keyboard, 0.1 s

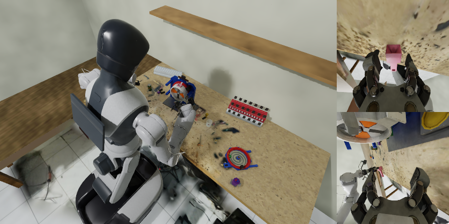R 76 1017 882, -25 63 74, 41 76 -51, 100. L -318 1111 1078, 0 100 -1, 94 0 -34, 65. Camera 1164, 0 77 63, 100 0 0

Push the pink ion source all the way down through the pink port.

L> f2 w1
